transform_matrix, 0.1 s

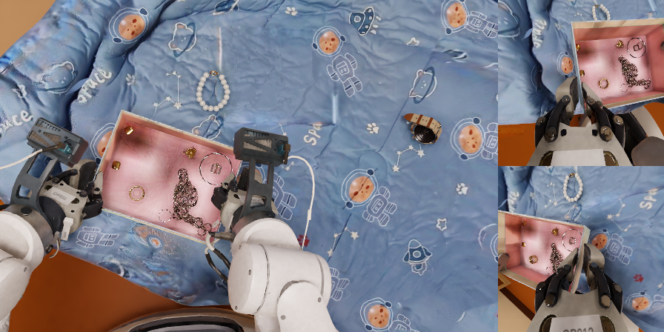R 431 -50 94, 61 13 -78, -12 -96 -26, 7. L 439 156 96, 58 -41 -70, -44 -88 15, 5. Camera 303 9 871, 19 -10 -98, -2 -99 10
right matrix: 0.783 -0.124 0.609 0.431 -0.255 -0.958 0.133 -0.050 0.567 -0.259 -0.782 0.094; gripper: 0.007
left matrix: 0.680 -0.444 0.584 0.439 -0.227 -0.884 -0.409 0.156 0.698 0.146 -0.701 0.096; gripper: 0.005

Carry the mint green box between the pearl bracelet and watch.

right matrix: 0.780 -0.131 0.611 0.455 -0.245 -0.964 0.106 -0.087 0.575 -0.232 -0.784 0.099; gripper: 0.001
left matrix: 0.683 -0.431 0.590 0.456 -0.216 -0.890 -0.401 0.118 0.698 0.146 -0.701 0.098; gripper: 0.000
